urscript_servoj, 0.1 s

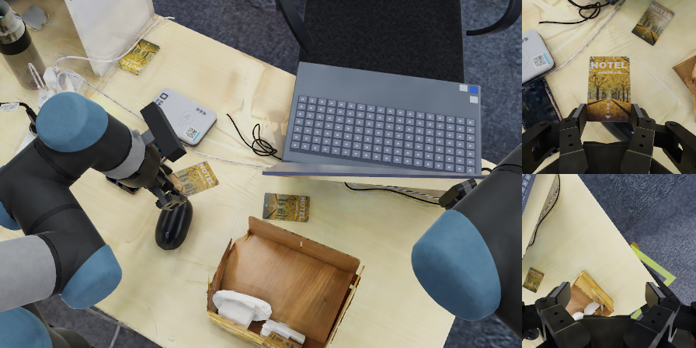R joints -204 -116 115 -90 -89 18, 337 -248 304, 1 1 -100, -66 -75 -2, 85. L joints -208 -111 151 -150 -93 7, 345 206 112, 28 -21 -94, -58 -82 1, 49. Camera 12 -120 984, 42 20 -88, 43 -90 0
servoj([-3.5602, -2.0205, 2.0144, -1.5712, -1.5572, 0.3109]) # right
rq_move(0) # right
servoj([-3.6249, -1.9378, 2.6351, -2.6157, -1.6245, 0.1281]) # left
rq_move(107) # left

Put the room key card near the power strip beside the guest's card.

servoj([-3.6162, -2.0854, 2.6612, -2.4894, -1.7530, 0.3834]) # left
rq_move(137) # left
